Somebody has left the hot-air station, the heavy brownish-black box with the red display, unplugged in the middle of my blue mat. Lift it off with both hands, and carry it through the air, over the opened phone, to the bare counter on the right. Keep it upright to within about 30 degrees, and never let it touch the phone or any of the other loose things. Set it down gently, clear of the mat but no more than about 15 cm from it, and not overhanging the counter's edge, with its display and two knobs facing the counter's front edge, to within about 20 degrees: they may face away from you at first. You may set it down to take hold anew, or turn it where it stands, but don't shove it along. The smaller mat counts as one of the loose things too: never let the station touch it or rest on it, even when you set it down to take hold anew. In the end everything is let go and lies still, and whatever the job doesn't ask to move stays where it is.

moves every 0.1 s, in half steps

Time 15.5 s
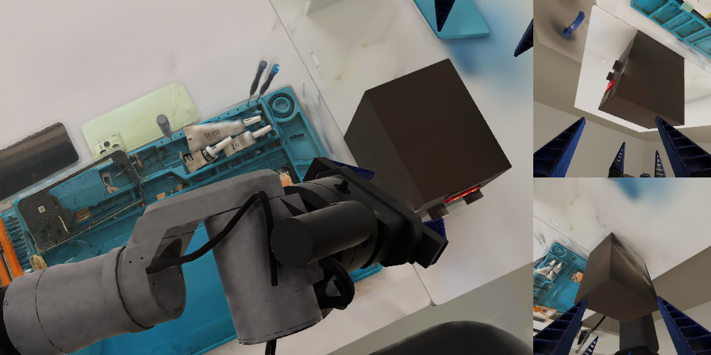C576 R559690338489595471594500466089e586622303 L536691292552581528426526562090e439652248

done
